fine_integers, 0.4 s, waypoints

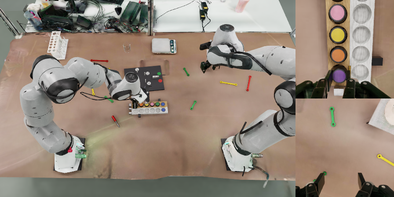R 448 -360 220, 0 0 -100, 35 -94 0, 67. L 291 117 35, 0 0 -100, -100 -5 0, 29. Camera -300 28 1286, 45 0 -89, 0 -100 0
44770,-36028,21977,30913,5569,-73,6691,29124,11693,3514,-22681,21678,32,2894

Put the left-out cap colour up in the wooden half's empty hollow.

44769,-36027,21983,30927,5585,-19,6656,29402,11503,3625,-22786,21727,-7,1
